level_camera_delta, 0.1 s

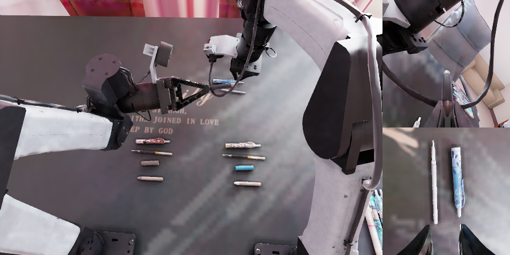R 112 477 378, -9 99 10, 18 -9 98, 25. L 9 381 263, 99 2 15, 12 -76 -64, 9. Camera 557, -3 91 42, 100 3 0

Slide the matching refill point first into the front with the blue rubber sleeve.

R504513490489503493501 L502499500501499499491
